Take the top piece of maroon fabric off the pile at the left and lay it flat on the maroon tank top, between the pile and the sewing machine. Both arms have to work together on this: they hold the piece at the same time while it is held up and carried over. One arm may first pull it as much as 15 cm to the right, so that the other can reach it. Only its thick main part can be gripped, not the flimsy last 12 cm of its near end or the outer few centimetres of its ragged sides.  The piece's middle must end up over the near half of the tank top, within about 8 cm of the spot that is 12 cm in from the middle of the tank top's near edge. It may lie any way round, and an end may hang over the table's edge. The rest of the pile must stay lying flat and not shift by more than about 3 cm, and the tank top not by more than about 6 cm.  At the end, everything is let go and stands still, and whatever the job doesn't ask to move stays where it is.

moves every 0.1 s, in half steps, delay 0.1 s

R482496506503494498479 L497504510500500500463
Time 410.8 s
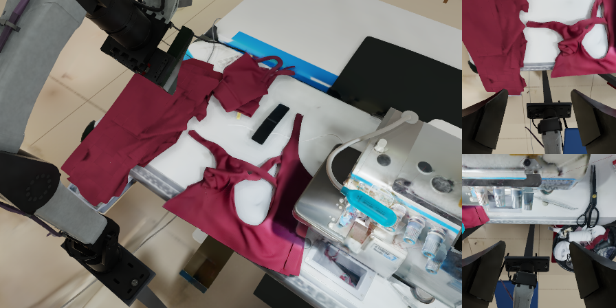C555 R583610286528588538581500441087 L465610371529588537579500438087

R463494511508490494479 L496508518502500499463
R438488517514482492487 L493514533504500499478
R420478524520476487500 L491520544
R430472524523480487500 L494516542506504498500
R431476528524482489500 L498516547508506497500
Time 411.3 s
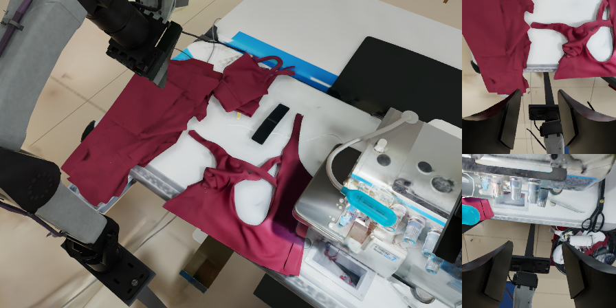C555 R572610288526585545588499452067 L462613376527588539580501440050

R430482534526482491500 L499518548506506495500
R422486537526480491500 L499518551506506495500
R421482538527480492500 L499522554506506495500
R426480542528482491500 L499522554508508494500
R430480544528482491500 L499522554508508494500
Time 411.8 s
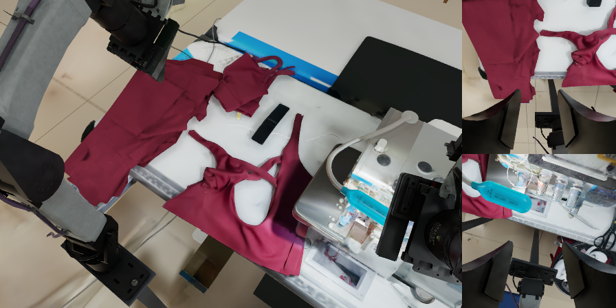C555 R555609295518578559595501469067 L460617383528587541580503440050

R432486547527484492500 L498522557508508494500
R432484550528484494500 L498522557508508494500
R433486554528484494500 L498524557508508494500
R458482540525492496500 L502516542508508494500
R460486540525492496500 L503514543508508494500
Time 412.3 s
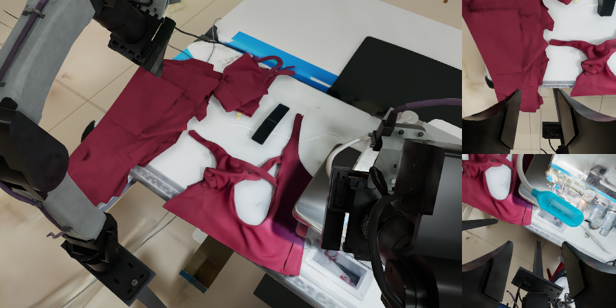C555 R539611302508572569599500488067 L458621392529585543580504440050

R454492545526490498500 L501516544508506494500
R436500551527484499500 L497522552508506494500
R451494545524488499500 L500522543505506496500
R454494548526490501500 L500520543506506495500
R449494552528488501500 L501518544508506494500
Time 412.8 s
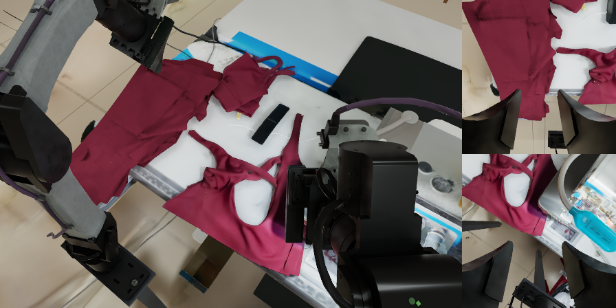C555 R529615308501568574600500499067 L457625398530584545579505439050

R437506556527484502500 L495522549508506494500
R451496548525488503500 L497520542506506495500
R451492551526488505500 L498522544506506495500
R444496555526486505500 L500522546506508495500
R429510559524482505500 L498524550508506494500
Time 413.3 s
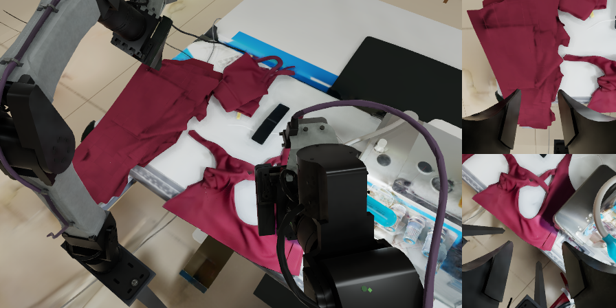C555 R519620315492561579599500510067 L455628405530583548579506439050

R443506551521486504500 L499522541506506495500
R443506554521484504500 L500522543506506495500
R439506555522482506500 L498522547508506494500
R427516559523476507500 L495526552508506494500
R438510547519480505500 L497522542506506495500
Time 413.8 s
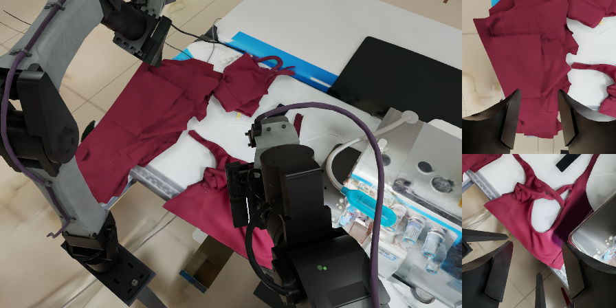C555 R508627323483557581598500521067 L453633412531581549579507439050

R435508547522478506500 L499522541506506495500
R429504552523476507500 L500522543508508494500
R420518554523472507500 L495528549508506494500
R433514544519476508500 L496526541506506495500
R432510542520476510500 L497526542506506495500
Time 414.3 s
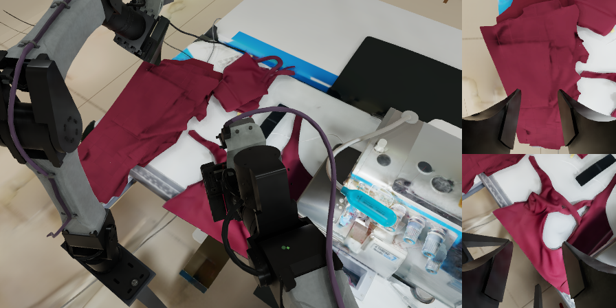C555 R498636330473553580595500532067 L452637418532579551579508439050

R427506546523474510500 L498524544508508497500
R418518550522472509500 L496528548509506496500
R432514540518476507500 L496522541506506495500
R432512540519476508500 L497520542508506494500
R426508542520476510500 L497522545508506494500
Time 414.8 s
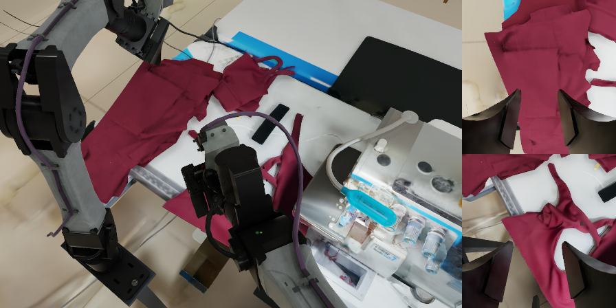C555 R487645338461548579590501544067 L450643425533578553578508439050

R417520546517474509500 L496526551509506496500
R430514536516478508500 L496520544509506496500
R429502539516478508500 L497516545509506496500
R422488547520478510500 L496514548511506494500
R409494555519478511500 L496520554511506494500
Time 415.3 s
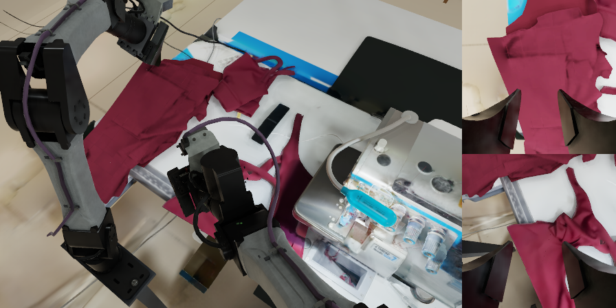C555 R478655343454548575585502552067 L449648430533578553578509438050

R422488547517480509500 L496514548511506494500
R421486545517482509500 L496510551514506495500
R419484549517482509500 L496504554515508493500
R406492555517480509500 L495510559516508495500
R422492542513482507500 L497506552514506495500
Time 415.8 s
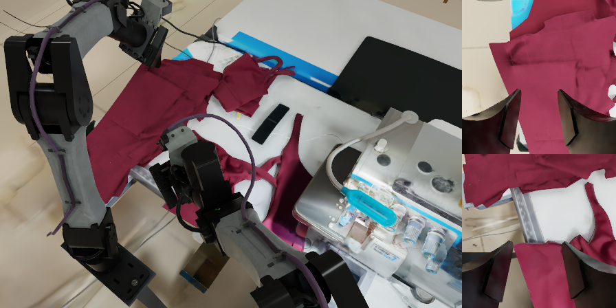C555 R465662351446545571580502560067 L447655436534576555578509438050

R424496538513482507500 L497508552512506496500
R419494542513482507500 L499506554514506495500
R407500549513482507500 L495510559516506495500
R421498538512484506500 L495508549514506495500
R422498537510486507500 L493510550512506496500
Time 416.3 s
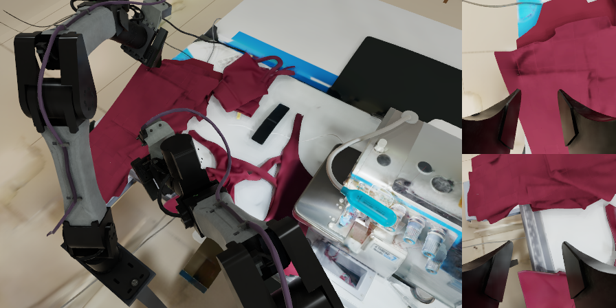C555 R453668358440545567575502566067 L446661442535575556578510438050

R420496544510488507500 L494510555514506495500
R410500554510490507500 L493514560514506495500
R425504537506490505500 L495512549514506495500
R435508530504492502500 L495510546512506496500
R445508527 L497504542512508496500
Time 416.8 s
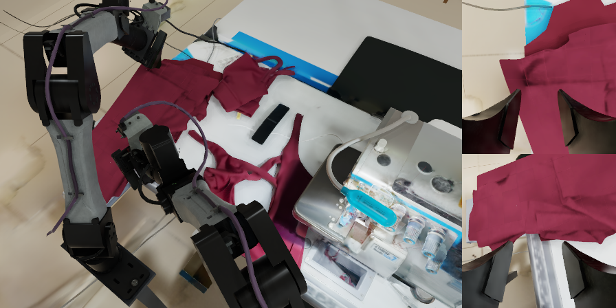C555 R441670367437540566572501569067 L444666448536574557578511438050

R448508530 L498504544512508496500
R453512524 L498506540512506496500
R462514516 L498502534512506496500
R467514513 L500498533512506496500
R472512509 L499498531509506496500
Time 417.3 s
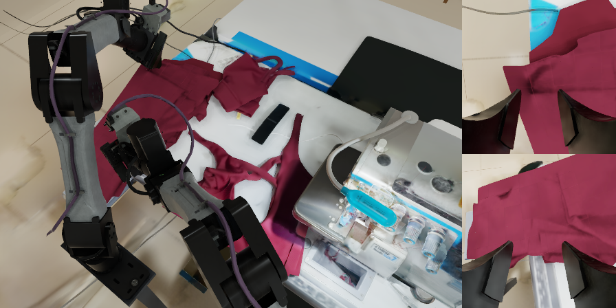C555 R434671372435539565571501570067 L444669451536572559577512438050

R473508511 L498500530509506496500
R474508509 L498500530509504496500
R473508511 L498498527509504496500
R474510509 L499498528509506496500
R478510507 L499496526508506497500
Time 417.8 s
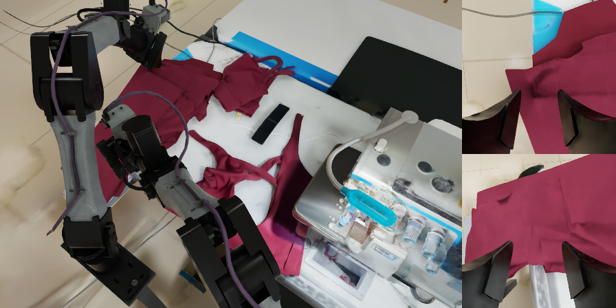C555 R431672375435539565571501571067 L443670453537572559577512438050

R481508502 L500496523508506497500
R486506501 L500492520508504497500
R487504500 L500492520508504497500
R487504500 L500492520508504497500
R487504500 L500492520508504497500
